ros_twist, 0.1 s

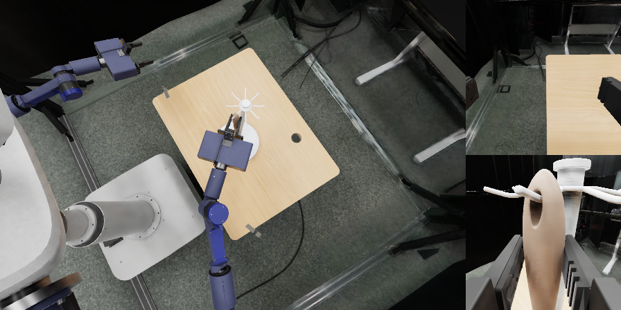R 511 -11 376, 75 66 0, 66 -75 0, 22. L 378 437 281, 94 2 -34, 2 -100 -3, 82. Camera 369 -225 1027, 11 18 -98, 85 -53 0

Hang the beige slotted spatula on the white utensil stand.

right_twist: {linear: {x: 0.000, y: 0.000, z: 0.000}, angular: {x: 0.00, y: 0.00, z: 0.00}}
right_gripper: {position: 0.040}
left_twist: {linear: {x: 0.000, y: 0.000, z: 0.000}, angular: {x: 0.00, y: 0.00, z: 0.00}}
left_gripper: {position: 0.082}
